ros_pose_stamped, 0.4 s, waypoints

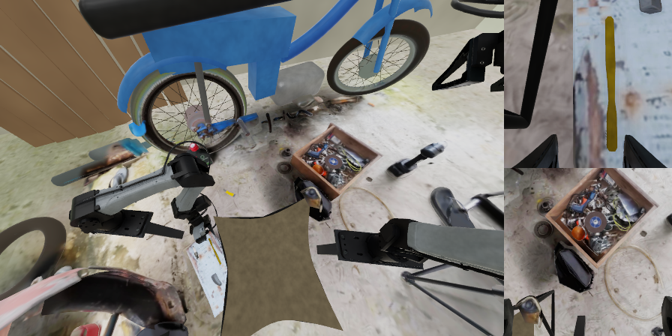R 272 -450 751, 48 -1 -88, -3 -100 0, 98. L 8 187 124, -50 -46 -74, -65 76 -4, 44. Camera -43 -76 937, 49 9 -87, 10 -99 -5
right_pose: {position: {x: 0.2722, y: -0.4497, z: 0.7508}, orientation: {x: 0.968, y: -0.013, z: 0.249, w: 0.002}}
right_gripper: {position: 0.0982}
left_pose: {position: {x: 0.0080, y: 0.1872, z: 0.1241}, orientation: {x: 0.314, y: -0.877, z: 0.141, w: 0.334}}
left_gripper: {position: 0.0436}

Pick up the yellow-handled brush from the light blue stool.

right_pose: {position: {x: 0.2723, y: -0.4497, z: 0.7510}, orientation: {x: 0.968, y: -0.013, z: 0.250, w: 0.002}}
left_pose: {position: {x: -0.0298, y: 0.1826, z: 0.1194}, orientation: {x: 0.315, y: -0.866, z: 0.123, w: 0.369}}
left_gripper: {position: 0.0429}
